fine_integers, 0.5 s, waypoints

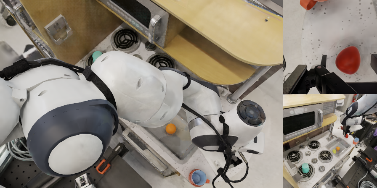R 602 -357 101, -7 -13 -99, 31 94 -15, 71. Camera 332 -240 960, 26 26 -93, 70 -71 0
60202,-35721,10067,-4902,-30434,2199,7069

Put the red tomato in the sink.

60759,-35941,8601,-4842,-30665,2152,7043
